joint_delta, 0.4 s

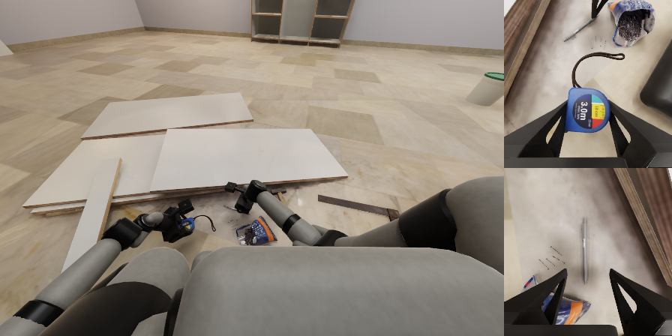R joints -1 -7 -39 -79 -52 51 -55, 475 97 56, 11 32 -94, 94 -34 -1, 69. L joints 51 67 36 -132 12 24 -53, 338 305 120, 27 -42 -87, -85 -53 0, 60. Torso joints 11. Base. Camera 63 59 738, 69 -1 -72, 1 -100 2

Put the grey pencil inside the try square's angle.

R500470505527500488513501 L500500500500500500500459 B500500500
